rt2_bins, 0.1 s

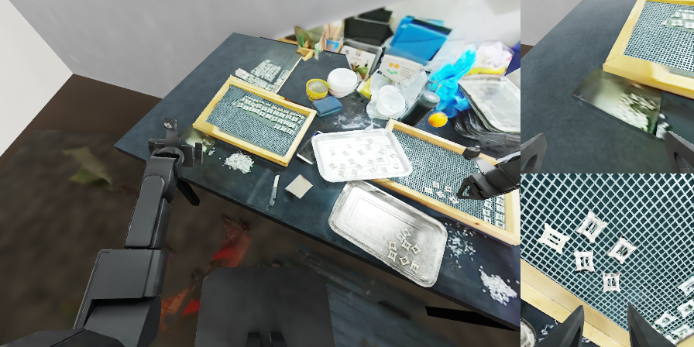R 460 -597 60, 2 -3 -100, 25 -97 3, 35. L 613 273 97, 85 8 -52, 1 -99 -14, 99. Base. Camera 220 24 603, 49 0 -87, 0 -100 0

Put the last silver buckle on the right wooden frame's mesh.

0 125 130 135 127 127 130 164 128 128 128 128 128 128 3 128 128 128
